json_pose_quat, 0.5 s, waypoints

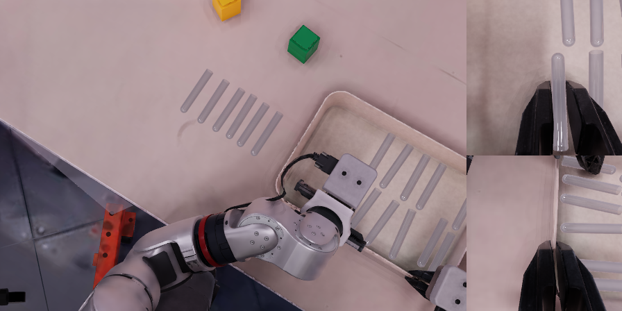R 246 -128 43, 6 76 -65, 99 4 13, 4. L 304 -2 17, 64 -10 -76, -7 -99 8, 12. Camera 70 41 922, 22 13 -97, 49 -87 0
{"right": {"position": [0.246, -0.128, 0.043], "rotation": [0.259, -0.611, -0.671, -0.330], "gripper": 0.004}, "left": {"position": [0.304, -0.002, 0.017], "rotation": [0.049, 0.938, -0.019, 0.343], "gripper": 0.012}}

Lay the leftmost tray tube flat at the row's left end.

{"right": {"gripper": 0.000}, "left": {"position": [0.306, 0.012, 0.056], "rotation": [0.051, 0.938, -0.021, 0.343], "gripper": 0.000}}
